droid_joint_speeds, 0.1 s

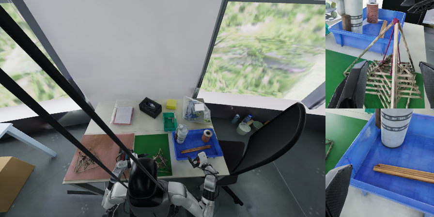R joints 22 -47 -51 -24 42 40 51, 231 -290 142, 83 38 -41, 41 -91 -2, 82. L joints 2 31 6 -45 -33 37 -54, 200 30 155, 31 -94 -11, -94 -32 8, 49. Camera -96 -67 1002, 66 -1 -75, -1 -100 0

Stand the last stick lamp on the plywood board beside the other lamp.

[0.00, 0.00, 0.00, 0.00, 0.00, 0.00, 0.00, 0.00, -0.02, -0.02, -0.11, -0.05, 0.05, 0.03, 0.08, 0.39]
